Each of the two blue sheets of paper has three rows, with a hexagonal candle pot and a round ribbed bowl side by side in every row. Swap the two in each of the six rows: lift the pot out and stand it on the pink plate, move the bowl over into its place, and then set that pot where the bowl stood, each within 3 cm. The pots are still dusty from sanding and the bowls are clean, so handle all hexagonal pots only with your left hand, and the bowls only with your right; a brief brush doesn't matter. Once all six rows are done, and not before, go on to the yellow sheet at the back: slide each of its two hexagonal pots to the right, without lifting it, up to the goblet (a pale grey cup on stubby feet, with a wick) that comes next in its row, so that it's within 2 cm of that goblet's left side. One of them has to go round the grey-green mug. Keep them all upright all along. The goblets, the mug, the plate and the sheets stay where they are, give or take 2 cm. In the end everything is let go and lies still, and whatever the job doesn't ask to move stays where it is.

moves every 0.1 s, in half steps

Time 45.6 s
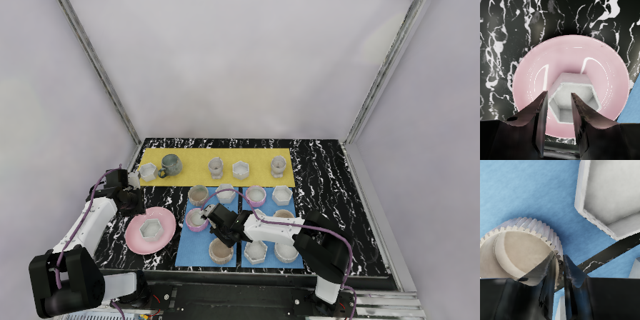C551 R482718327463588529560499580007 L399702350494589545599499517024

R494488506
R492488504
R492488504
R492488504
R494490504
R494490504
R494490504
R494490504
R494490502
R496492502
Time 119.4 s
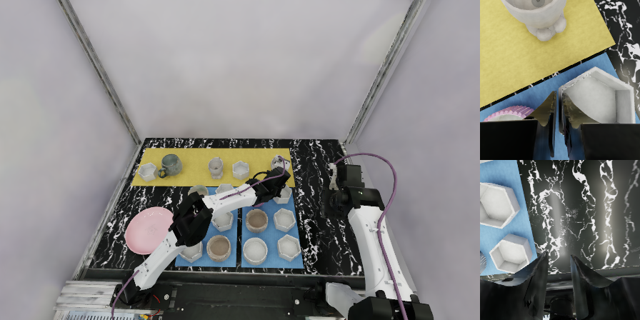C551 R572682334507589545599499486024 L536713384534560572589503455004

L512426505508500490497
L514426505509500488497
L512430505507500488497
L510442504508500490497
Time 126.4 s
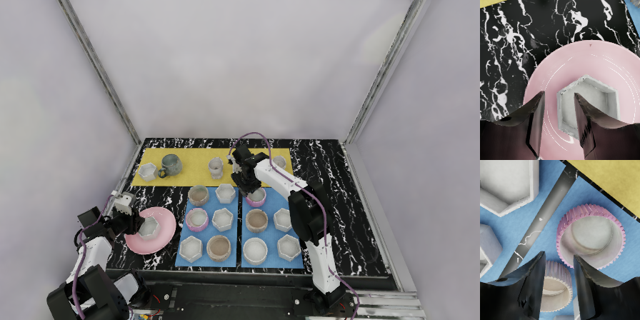C551 R504707373481594530584499555030 L397707348527554580595501467031

L506488498494498494500
L502488500496498496500
L500486502
L498484504
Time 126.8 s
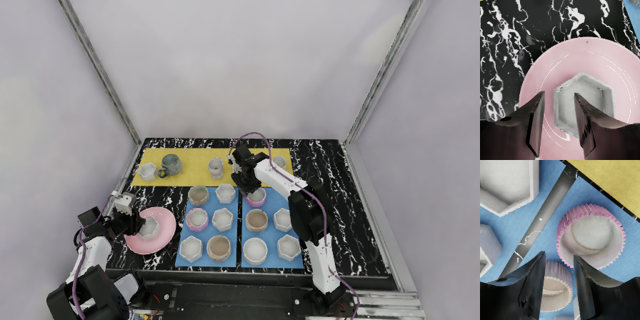C551 R504707373481594530584499555030 L397708348528555579595499467031

L498486504
L498490502
L500496500
hold
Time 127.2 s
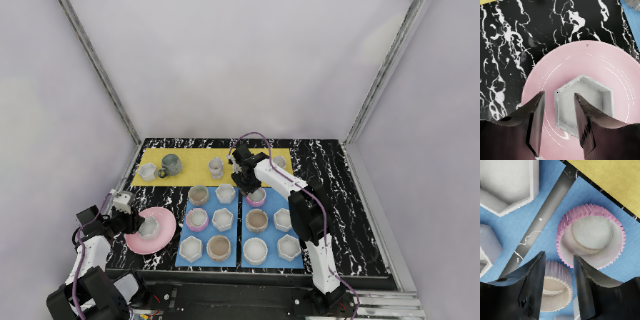C551 R504707373481594530584499555030 L397706348528555579595498468031

hold
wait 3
R500508500
R500518500502500502500
R500544500
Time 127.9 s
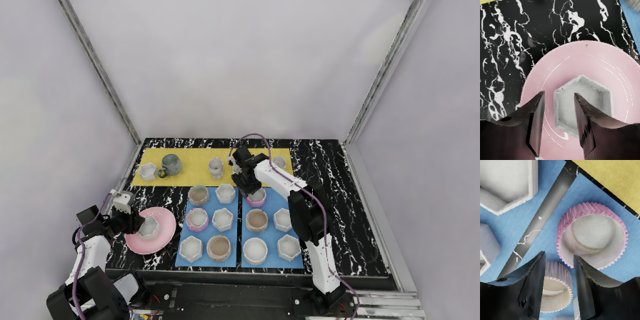C551 R504709372482594529584499555030 L397706348528555579595498468031

R496564502508500506500
R490554508510500508500
R487536517512500509500
R479506527514500509500
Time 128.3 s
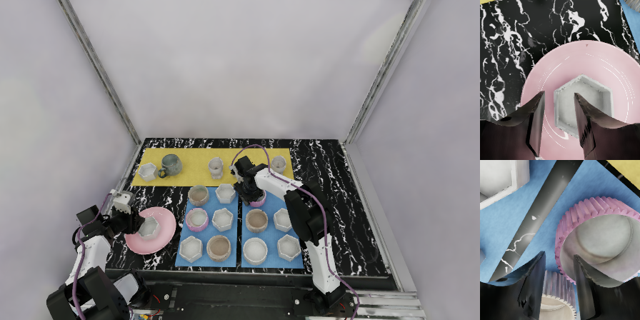C551 R506720369482594528584499555030 L397706348528555579595498468031

R479494527514500509500
R485494519510500506500
R491496512506500504500
R492496510504500504469
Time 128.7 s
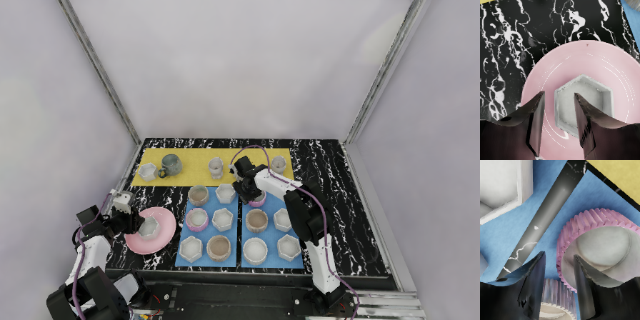C551 R504720371481593531584499555030 L397706348527555579595498468031

R492496510504500504469
R494496510504500504480
R496496508504500502494
R498496508504500502494
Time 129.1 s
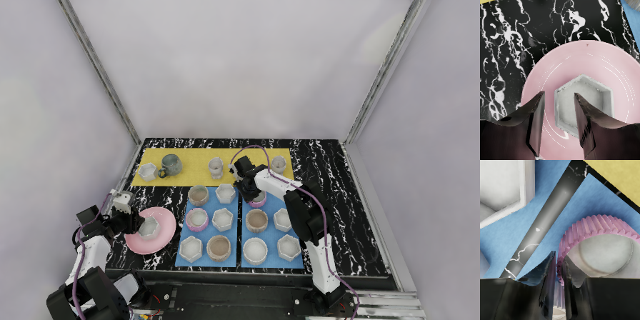C551 R504720372479593531583500555007 L397706348527555579595498468031

R498496506502502500494
R498496504
R500496504
R498486504
R498474502502500502494
R500442502
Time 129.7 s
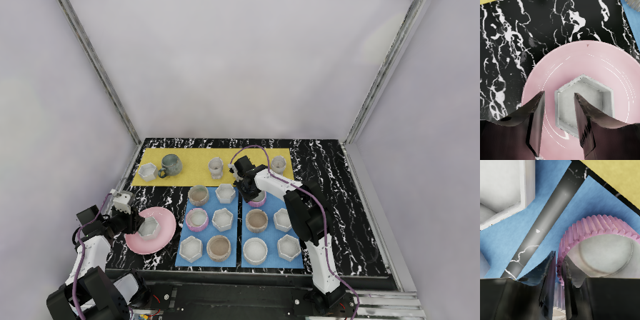C551 R504720372479593532583500555007 L397706348527555579595499468031

R502408504504502502494
R530388507506508504494
R559378513510516506494
R613394513510528506494
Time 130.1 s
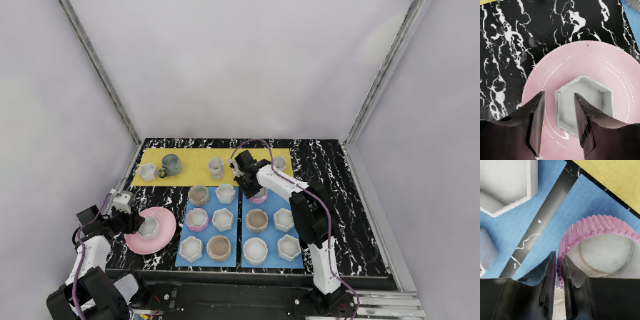C551 R506709372479592534584500553007 L397706348527555579595499468031

R657418517508540504494
R661470511502540502494
R640512502496534498494
R580550494494520496494
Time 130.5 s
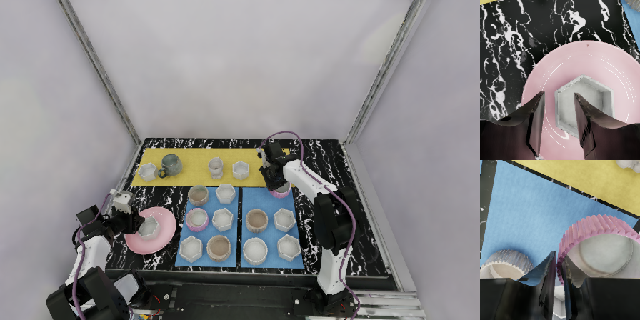C551 R528703375485591540593500536007 L397706348527555579595499468031

R536566498494510498494
R508564504
R503564512498502498494
R502550510
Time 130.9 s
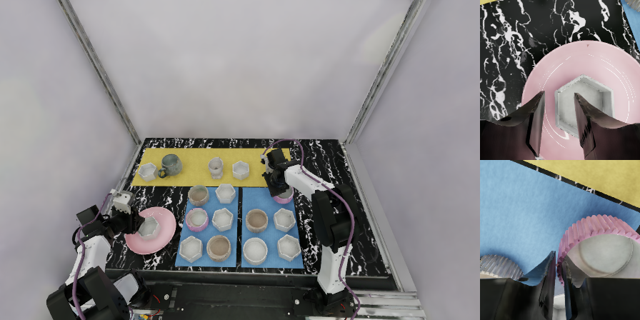C551 R532713374487592537594500533007 L397706348527555579595499468031

R502534508
R504516506
R506508504
R506508502
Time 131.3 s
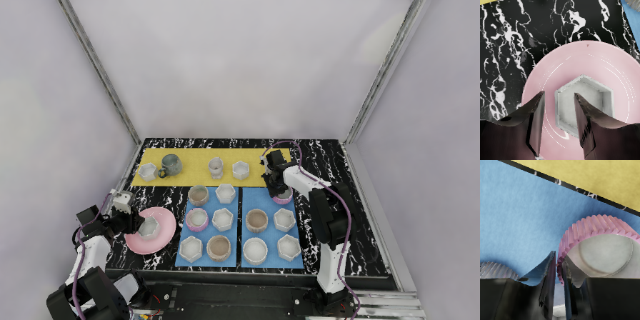C551 R532715375487592537594500533007 L397706348527555579595499468031

R506508500
R506508498
R506508498
R504508498
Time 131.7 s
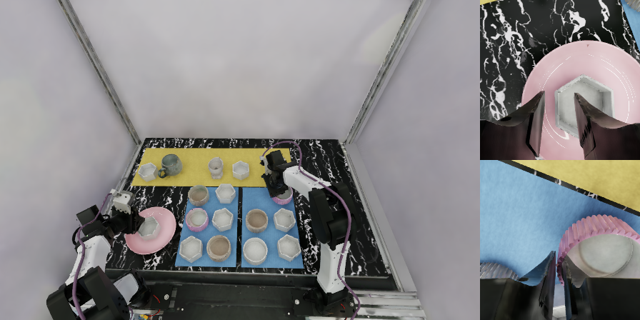C551 R532716375487592537594500533007 L397706348527555579595499468031

R502506498
hold
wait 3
R502502502 L498500502
R502506502 L494502504500498500500
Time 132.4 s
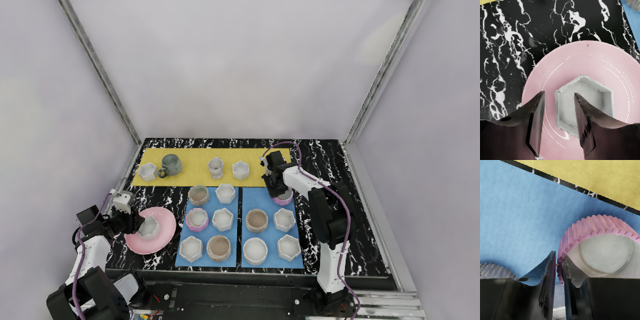C551 R532717375488592536594500533007 L397706348527555579595499468031

R500512500 L490518506
R500518500 L486534507500496500500
R500520500 L488556505
R500518502 L494572498
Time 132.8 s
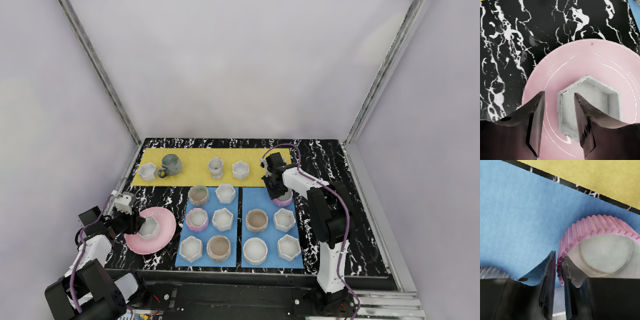C551 R532719374488593536594500533007 L396709349527555579595499468031

R498510502502500502514 L496554500
R498504502502500502506 L492530504
R498498502502500502517 L488508509504496504500
R498492498500500502508 L490504506
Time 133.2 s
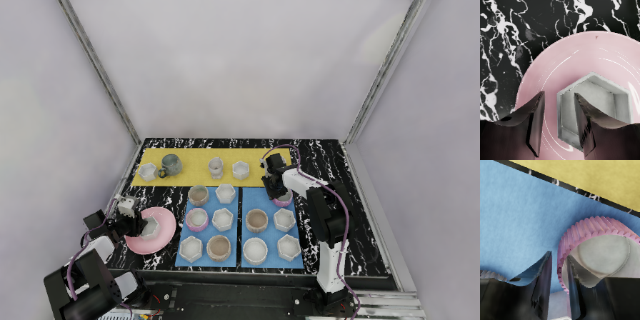C551 R532720375488592537594499533019 L396715349527554580595500468031

R500456494498500500508 L496510500
R502420490 L498514496
R503382488500500502500 L500516492496496496469
R506350490 L500516492496496496469
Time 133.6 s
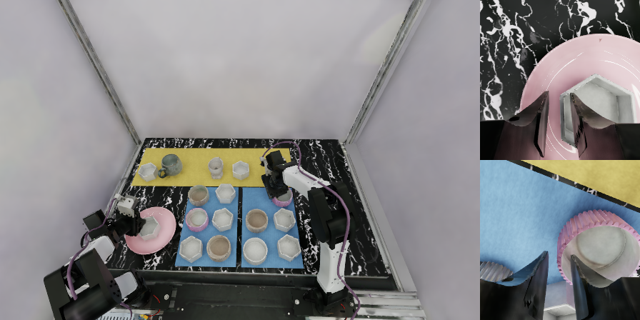C551 R532714374488593536594499533024 L396715350526553581595501469015

R537358482516510505500 L500516492496496496479
R569386473520520507500 L502514492496498496493
R590444464516526507500 L502502492494500496493
R595490466510528506500 L504492490494500496494
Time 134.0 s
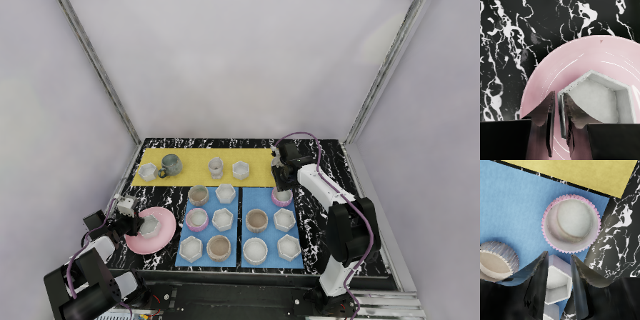C551 R539698372488588545596499527024 L395715350526553581595501469007

R557508483506520504500 L504448490494500496494
R522506497504510502500 L504404492
R500490508506504504500 L500376496
R496484508508502504500 L498368502504500500494
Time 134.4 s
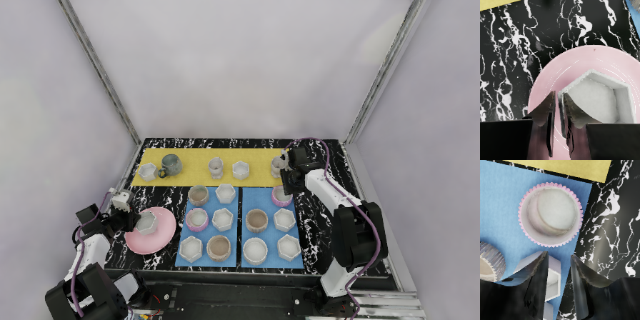C551 R547701370492588546598499519024 L395703351525553581595501470007

R498486504506502504500 L524408501502502496494
R496486502 L546442498500506492494
R498488500 L593452516502510492494
R498490498 L626440536508516492494
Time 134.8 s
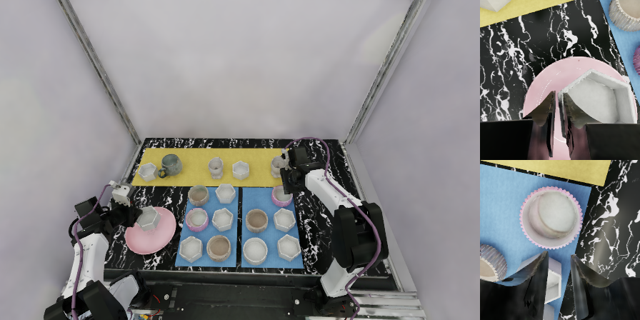C551 R547700371492587548598499518024 L404696351530554579594498465007

R498492498 L655440555512516495494
R498498498 L657446567514512495494
L660452581514506497494
R498504498 L662454593516502495495
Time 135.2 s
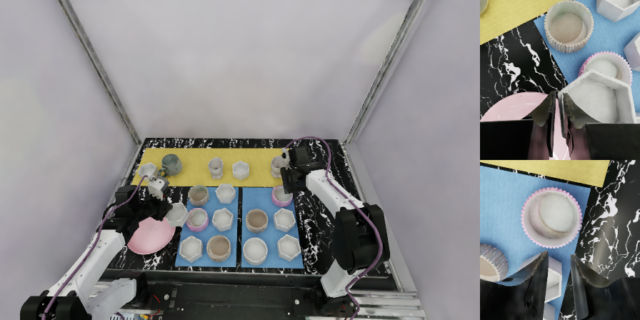C551 R547699371492587549598499517024 L433696355545556569585496448007

R498502498 L669444605520502495495
L675432612524502493495
L681426616526504489495
L689428616525506487495
